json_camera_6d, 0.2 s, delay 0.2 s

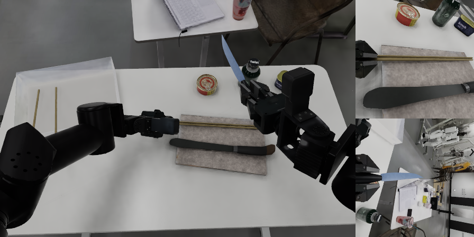R 166 -67 654, -36 -58 73, 92 -33 19, 20. L -22 17 944, 58 0 82, -6 100 4, 6. Camera 873, 0 -47 -88
{"right": {"position": [0.166, -0.067, 0.654], "rotation": [-0.135, -0.745, -0.653, 0.925, -0.332, 0.186], "gripper": 0.020}, "left": {"position": [-0.022, 0.017, 0.944], "rotation": [0.816, 0.068, -0.574, -0.057, 0.998, 0.038], "gripper": 0.006}}

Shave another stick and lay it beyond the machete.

{"right": {"position": [0.166, -0.067, 0.653], "rotation": [-0.135, -0.744, -0.654, 0.925, -0.332, 0.187], "gripper": 0.000}, "left": {"position": [-0.018, 0.020, 0.949], "rotation": [0.816, 0.066, -0.574, -0.061, 0.998, 0.028], "gripper": 0.000}}
